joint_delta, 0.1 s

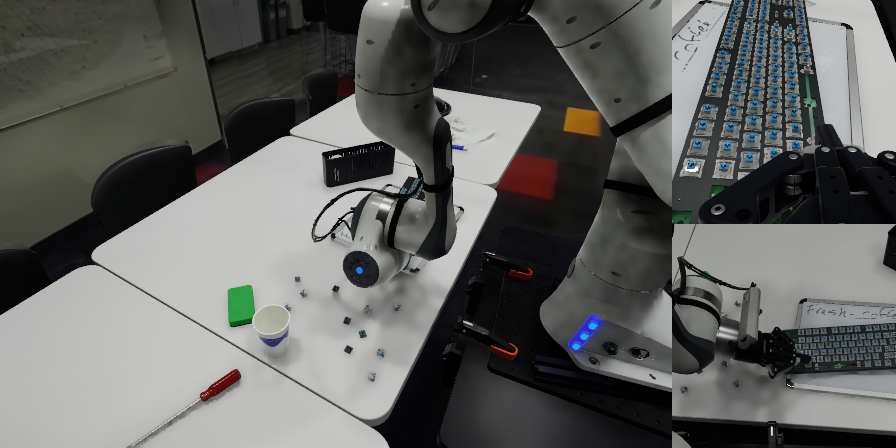R joints 13 45 -8 -135 -84 123 -7, 375 -164 65, 3 -89 -46, -99 -8 8, 2. Camera 154 567 689, 41 -68 -60, -87 -50 -2

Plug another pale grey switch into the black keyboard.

R500508499502495503504498
